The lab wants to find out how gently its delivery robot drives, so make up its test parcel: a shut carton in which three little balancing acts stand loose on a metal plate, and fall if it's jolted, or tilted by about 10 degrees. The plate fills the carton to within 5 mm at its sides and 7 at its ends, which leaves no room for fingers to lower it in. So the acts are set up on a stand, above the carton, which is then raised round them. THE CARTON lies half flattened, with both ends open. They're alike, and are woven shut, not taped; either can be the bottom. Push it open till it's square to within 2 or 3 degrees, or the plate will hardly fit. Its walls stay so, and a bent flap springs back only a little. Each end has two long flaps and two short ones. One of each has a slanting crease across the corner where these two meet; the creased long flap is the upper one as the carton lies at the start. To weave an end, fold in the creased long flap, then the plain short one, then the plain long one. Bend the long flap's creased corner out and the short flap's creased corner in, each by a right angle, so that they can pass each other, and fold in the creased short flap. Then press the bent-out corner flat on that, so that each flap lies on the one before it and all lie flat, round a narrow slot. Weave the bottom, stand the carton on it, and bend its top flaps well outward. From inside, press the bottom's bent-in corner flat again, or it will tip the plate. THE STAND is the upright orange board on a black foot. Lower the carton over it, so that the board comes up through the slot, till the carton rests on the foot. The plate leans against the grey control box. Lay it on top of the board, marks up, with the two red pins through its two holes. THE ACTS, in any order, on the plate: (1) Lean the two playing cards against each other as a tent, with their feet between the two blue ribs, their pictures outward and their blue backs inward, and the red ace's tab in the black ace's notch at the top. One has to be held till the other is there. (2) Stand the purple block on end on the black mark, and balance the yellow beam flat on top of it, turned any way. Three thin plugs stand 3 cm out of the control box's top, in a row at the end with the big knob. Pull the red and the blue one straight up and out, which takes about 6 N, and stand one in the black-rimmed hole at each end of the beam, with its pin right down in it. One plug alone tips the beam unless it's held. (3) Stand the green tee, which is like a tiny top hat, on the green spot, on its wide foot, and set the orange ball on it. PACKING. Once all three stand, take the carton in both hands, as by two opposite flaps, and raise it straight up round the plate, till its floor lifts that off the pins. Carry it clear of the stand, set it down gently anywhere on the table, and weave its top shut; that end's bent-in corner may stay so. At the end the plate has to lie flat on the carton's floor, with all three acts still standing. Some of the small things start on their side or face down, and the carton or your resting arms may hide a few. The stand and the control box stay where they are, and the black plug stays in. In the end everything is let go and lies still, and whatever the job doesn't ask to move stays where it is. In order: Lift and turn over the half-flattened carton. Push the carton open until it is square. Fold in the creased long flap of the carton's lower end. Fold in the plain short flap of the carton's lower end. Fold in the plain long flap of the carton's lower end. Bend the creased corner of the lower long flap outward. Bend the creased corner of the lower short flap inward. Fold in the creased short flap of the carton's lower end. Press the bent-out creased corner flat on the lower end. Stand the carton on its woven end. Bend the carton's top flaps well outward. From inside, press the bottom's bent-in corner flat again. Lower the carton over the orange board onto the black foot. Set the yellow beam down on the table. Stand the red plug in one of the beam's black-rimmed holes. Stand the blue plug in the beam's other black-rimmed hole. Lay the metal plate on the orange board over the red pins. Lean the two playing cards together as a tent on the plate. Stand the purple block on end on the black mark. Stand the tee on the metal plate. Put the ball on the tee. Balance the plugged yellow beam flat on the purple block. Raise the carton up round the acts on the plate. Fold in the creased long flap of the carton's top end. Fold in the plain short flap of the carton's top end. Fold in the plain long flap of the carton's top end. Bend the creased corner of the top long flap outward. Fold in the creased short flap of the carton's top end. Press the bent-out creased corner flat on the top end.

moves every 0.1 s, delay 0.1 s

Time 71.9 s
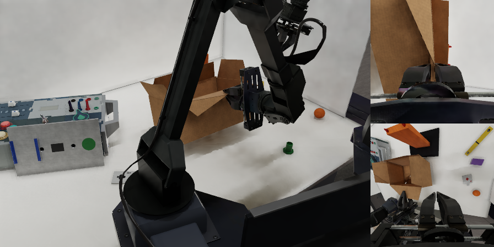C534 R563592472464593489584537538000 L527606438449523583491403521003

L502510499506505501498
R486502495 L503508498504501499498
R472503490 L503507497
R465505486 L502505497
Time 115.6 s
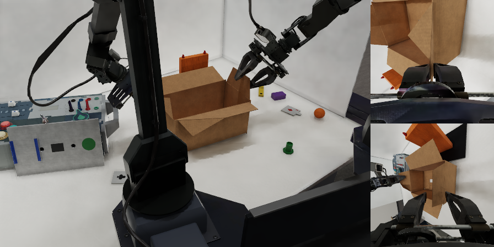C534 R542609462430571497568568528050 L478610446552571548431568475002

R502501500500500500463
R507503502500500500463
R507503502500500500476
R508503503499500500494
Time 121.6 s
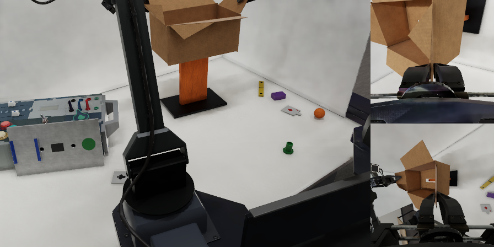C534 R542563506431572497569567527002 L472563487552571547431567474002

R498496500 L500498501
R499496500 L499498501
R499497499 L499498500
R499497499
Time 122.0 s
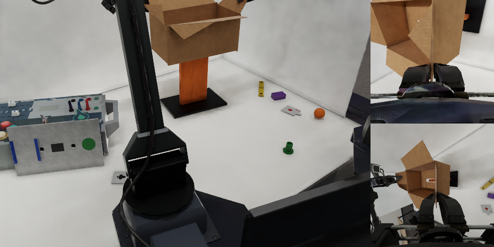C534 R542563506430571497568568527002 L472562487552571548431567474002

R499497500
R499497498
R500498499
R499498499
R499498499
R500498499
R500498499
R500498499
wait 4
R501504499500499500498 L501501500501499501499
R502508500500498501498 L501504499500498502499
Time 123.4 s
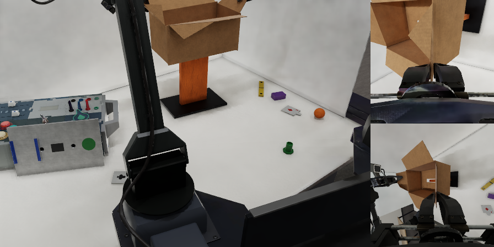C534 R542563506429571497568568527002 L472562487552571548431568475002

R502512499499497501498 L502506497500497502499
R502514499498496501498 L503507496499497502499
R502515500498497500498 L502509497
R501517500 L502509497
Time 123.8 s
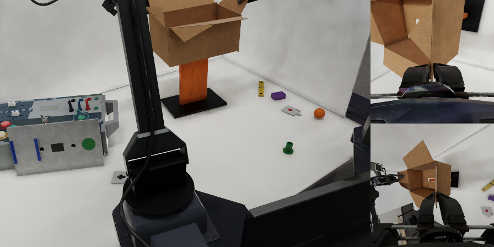C534 R543564506428569496566570529002 L472564487549572549430566473002

R500519499 L501510498
R500518500 L500509498
R499519500 L501509498
R499520500 L501510498
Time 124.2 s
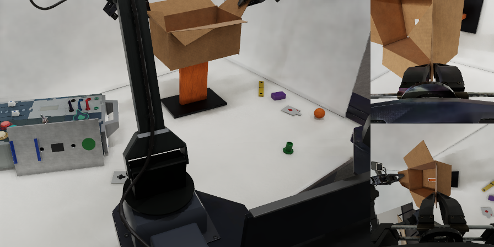C534 R543566506428569495565570530002 L472567487549572549430566472002

R499517500 L501506498
R499513500 L501504498
R500512500 L501502498
R500511500 L501501498
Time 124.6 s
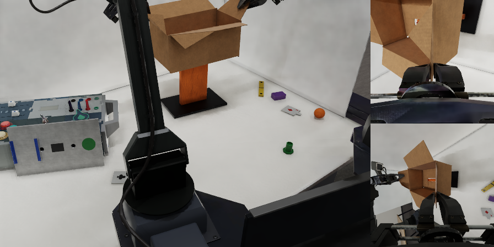C534 R543568506428569495565570530002 L472569487549572549430566472002

R500511501 L501501498
R500509500 L501501498
R500506500 L501500498
R500503499 L501498499
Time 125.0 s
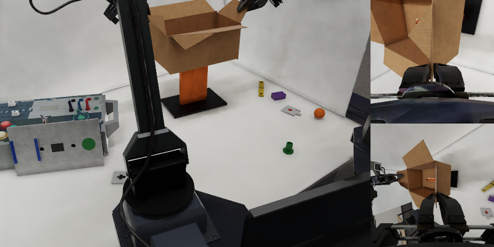C534 R543570506429570494566570529002 L472569487549572549430566472002

L501498499
hold
hold
hold
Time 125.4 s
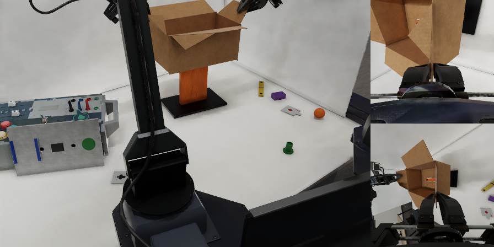C534 R543571506429570494566570529002 L472569487549572549430566472002

hold
R500509501 L499510501
R499518500 L498519501500499499499
R499528501 L498529502
R499533501 L499535502
R499535500 L498540502
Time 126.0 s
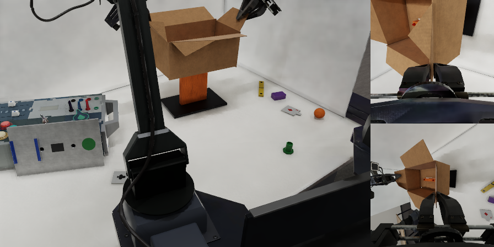C534 R543578506429570493566569530002 L472575486548572550430566472002

R500537500 L499545502
R499537500 L499548502
R500537500 L499548502
R499535500 L499546501
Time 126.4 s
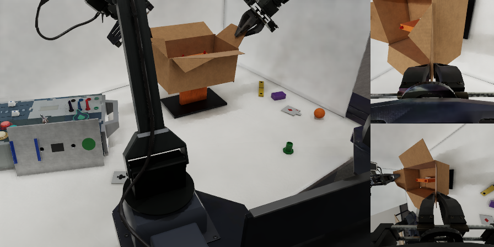C534 R543591506429570493566569530002 L472587487548572550430566472002

R500530500 L498541501
R499524500 L499535501
R500519500 L499530501
R500515500 L499527500
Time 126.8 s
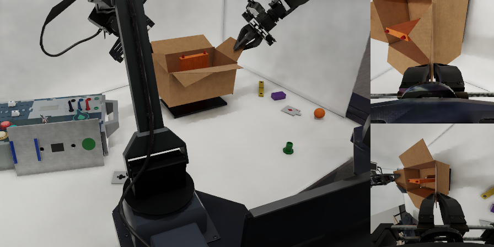C534 R543603506429570493566569530002 L472598487548572550430566472002

R500512500 L499524500
R500509500 L500521500
R499505500 L500518500499500499499
R500506500 L500516500
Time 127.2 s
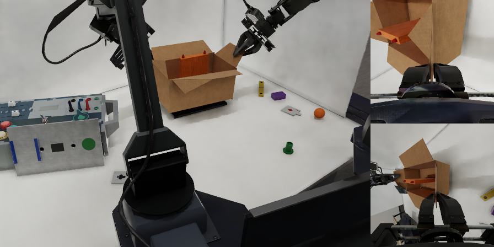C534 R543606506429570493566569530002 L472602487548572550430566473002

R500507500 L499517500
R500507500 L499518500
R499506500 L499518500
R499503500 L499514499
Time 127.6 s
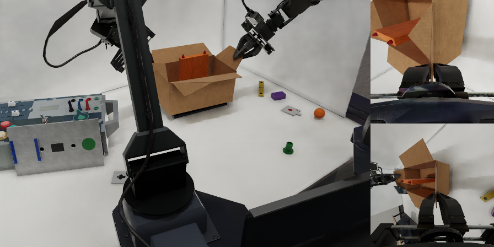C534 R543609506429570493566569529002 L472605487548571551430566473002

L499511499
L499510499
L499510499
L499510499
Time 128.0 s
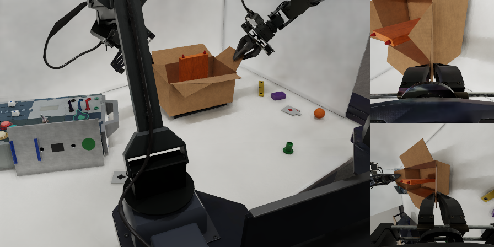C534 R543609506429570493565570529002 L472606487548571551430566473002

L500509499
L500506499
L501505499
L501503499
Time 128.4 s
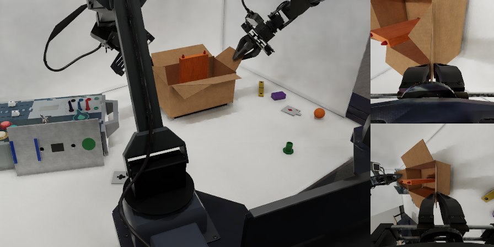C534 R543609506428570493565570529002 L472607487548571550431567472002

L501503499
L501502499
L501502499
L501502499
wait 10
R500500499500500499522 L501500499500501500523
R500500500500500499522 L500500499500500500523
R507487501500500500515 L493487496500500500515
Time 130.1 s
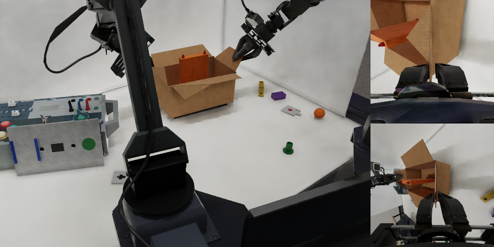C534 R543610506429570494566569530021 L472609486549572549431566471022

R514475504 L488471493
R513453505 L486449495
R510437508502502500500 L486431498503498501500
R510446510504506494521 L483442496500492502500
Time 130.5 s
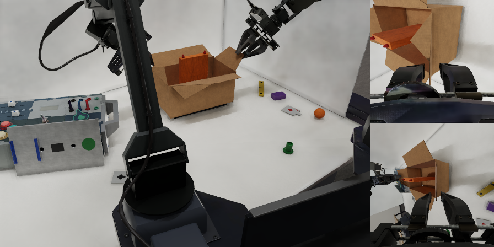C534 R547603506430571492567569528023 L470603483550573546432566469024

R513462512505510488521 L479461491496486504500
R516485513505513485511 L475481488493483504500
R516496513505513484500 L473492485491481504505
R516508514505513483500 L473499483491481504500
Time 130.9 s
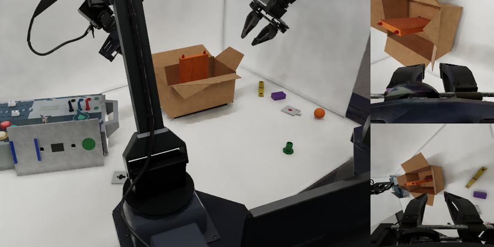C534 R554595510444583503582555517043 L464596479540580545439560448025

R517515514506513483500 L473500483491481504500
R515522514506512484500 L475500484491482504500
R515530511504511484500 L476500485491484504500
R511528507502508487500 L481496490495488504500
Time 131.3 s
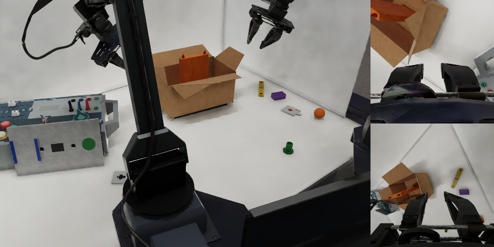C534 R560601515461591515592539506043 L457599474529587540449550430028

R510531506502507488500 L483496490496489504500
R510534507502508489500 L483496490495488503500
R511538507502508488500 L481497489494487503500
R511540506502508489500 L481497489494488503500
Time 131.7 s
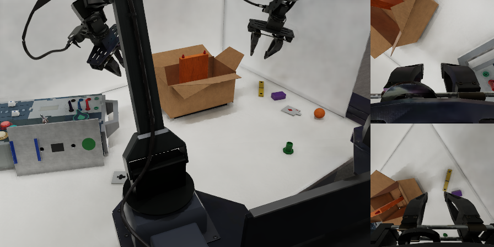C534 R564612518476595520597525495043 L452602470521591535459541418028

R510540505502507489500 L481497490495488503500
R509540505502507490500 L481498490495488503500
R506529504501504492500 L485497493496491502500
R505530503501504492500 L486498493496492502500
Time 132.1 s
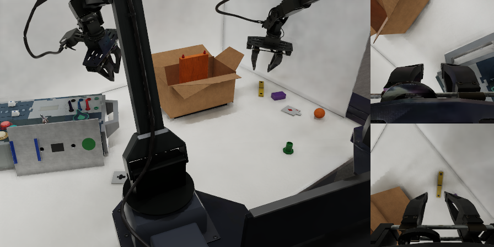C534 R568626520490597523598513486043 L448604466515595529471532410028

R506533505502506492500 L484499492495490502500
R506537507502506492500 L481501492494489503500
R502526507502504494500 L484500495496491503500
R498511506503501497500 L481501493495489503500
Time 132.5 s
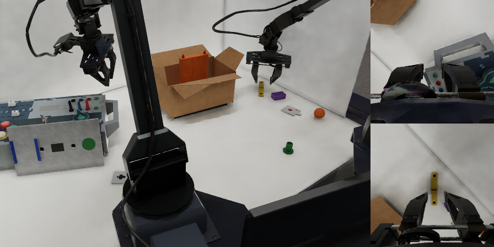C534 R572639521502597523597503478043 L444606463511597522481524405028

R496500505 L477504490492485503500
R494497504 L474504488490483503500
R495497502 L475503489491485503500
R494497502 L479501491494488503500
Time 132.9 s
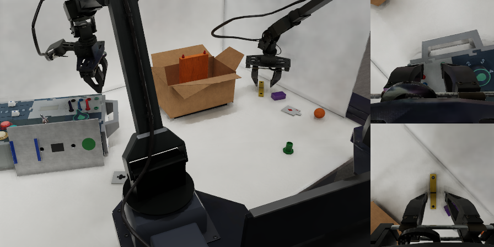C534 R573641521504597524597502478043 L439609458506599511498511401028

R495497502 L485499496497492502500
R496498502 L486498498498494502500
R497497502 L487497498498494502500
R499498502 L487497497498493502500
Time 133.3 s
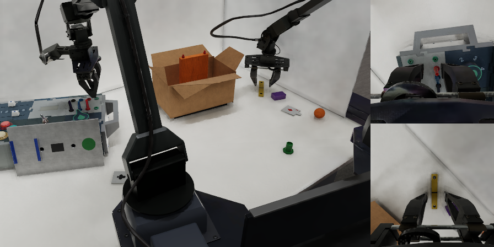C534 R571641522504597525598502478043 L435612456504600504508504400028

L487497497498493502500
L488497498498494502500
L488497498498494502500
L489496499498495502500
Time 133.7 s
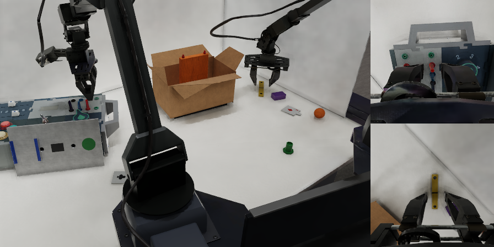C534 R571640522504597525598502478043 L433613454503600500514500401028

L491495501500497502500
L492494502501498502500
L493494503
L493493503
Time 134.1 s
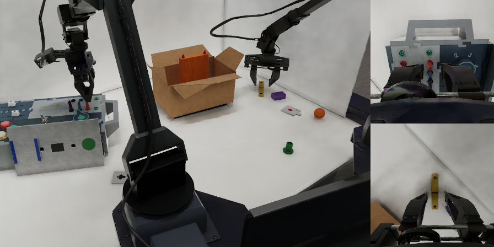C534 R571640522503597525597502478043 L432613453503600498516497401028

L494493503
L494493503
L495495502
L497495501
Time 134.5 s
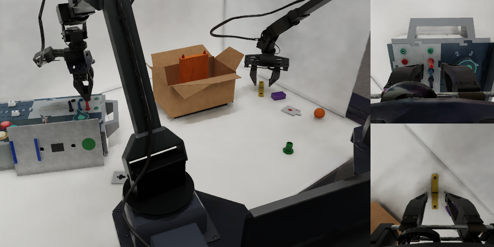C534 R571640522503597525597502478043 L431613454502600498517498402028

L498497501
L499498500
L500498501
hold
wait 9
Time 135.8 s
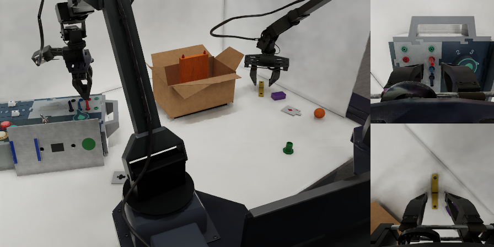C534 R571640522503597525597502478043 L430612454501600499518499402028

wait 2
R499504500
R499508501
R500510501500501500500
R499510501
R499507501
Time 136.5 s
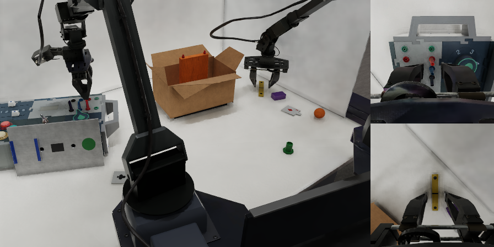C534 R571643522504597525597502477043 L430612454501600499518499402028

R499507501
R500508501
R499509500
R499506501
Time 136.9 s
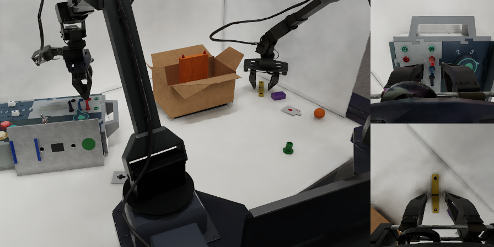C534 R571645522504597525597502477043 L430612454501600499518499402028

R500504500
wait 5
R500503500
R500505500
R501505500
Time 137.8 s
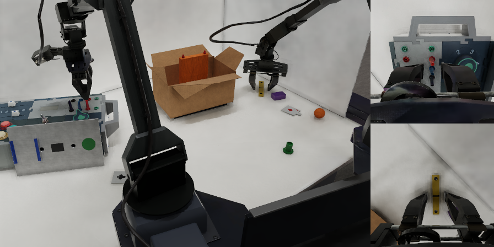C534 R571646522504597526597503477043 L430612454501600499518499402028

R501505499
R501505498
R501505498
R501505498
R501505498
R501505498
R501505498
R501505498
R501505498
R501505498
R502505497
R502505497
R501505498
R501505498
R502505497
R501501497
R501497498
R501498498499500500466
R501498498499501500466
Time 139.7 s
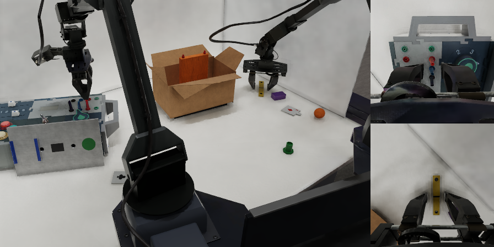C534 R571646523503596526597503477037 L430612454501600499518499402028

R501498498499500500478
R501498499499500500492
R501498499500500500492
R501498500500500500492
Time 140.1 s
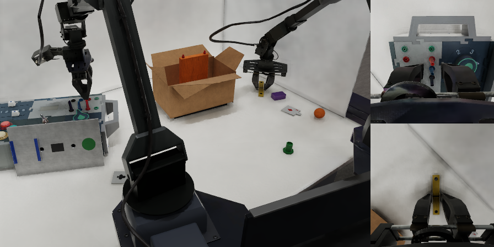C534 R571646522504597525597503476018 L430612454501600499518499402028

R501498499
R501498499
R501498500
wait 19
R501486497
R502472494
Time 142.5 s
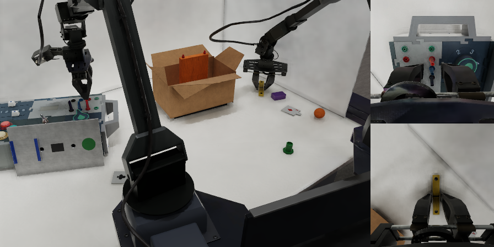C534 R571645522504597525597502476017 L430612454501600499518499402028

R505470482498501499490
R509478471497502498490
R509484462496503498490
R505491470497502499490
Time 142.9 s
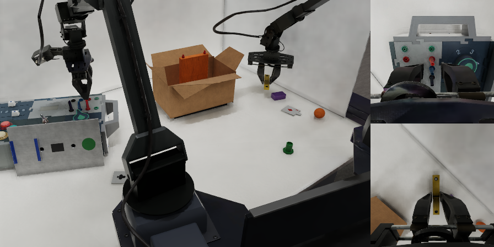C534 R574636516505597523597501474017 L430612454501600499518499402028

R504491470497501499490
R506492465497502498490
R507491460497503498490
R504494469497501498490
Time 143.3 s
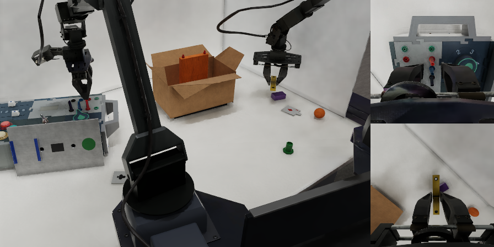C534 R577631505507598520596499472017 L430612454501600499518499402028

R503495468497500498490
R503494463497501498490
R502493457497501498490
R501496467
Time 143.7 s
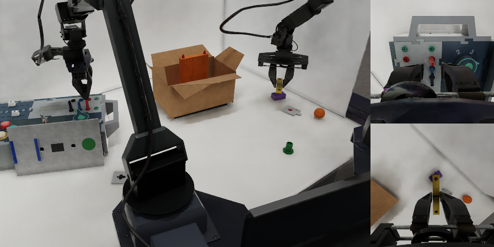C534 R578628494509598517595497470017 L430612454501600499518499402028

R500497467
R500498462498499498490
R498496457498498498490
R498499467498498498490
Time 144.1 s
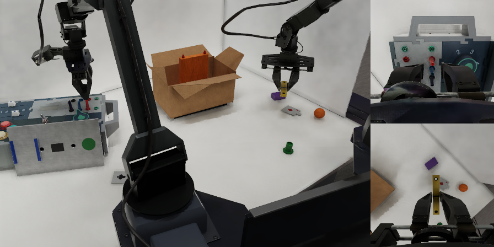C534 R578625482509598516595496471017 L430612454501600499518499402028

R497500467498497498490
R497500463498497497490
R494499457499496497490
R495501467499496497490
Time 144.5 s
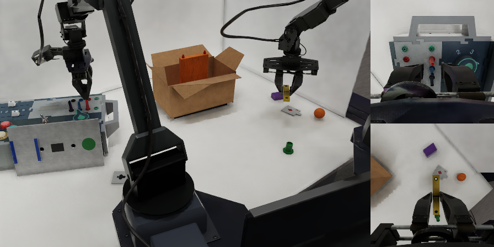C534 R576622468509598516596495474017 L430612454501600499518499402028

R493503468499495497490
R490503466499495497490
R486503459499493497490
R490504469499494497490
